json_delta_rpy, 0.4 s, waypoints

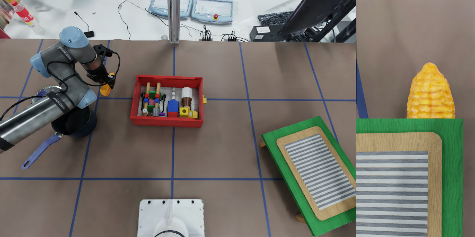R 265 -674 252, -3 8 -100, 30 -95 -8, 43. L 652 325 50, 1 0 -100, -21 -98 0, 35. Camera 188 -20 788, 36 -1 -93, 0 -100 1

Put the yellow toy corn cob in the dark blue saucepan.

{"right": {"position": {"x": 0.1, "y": 0.2, "z": 0.1}, "grip": 0.50}, "left": {"position": {"x": -40.6, "y": 98.7, "z": 78.9}, "rotation": {"roll": 0.4, "pitch": 1.1, "yaw": 16.6}, "grip": 0.00}}
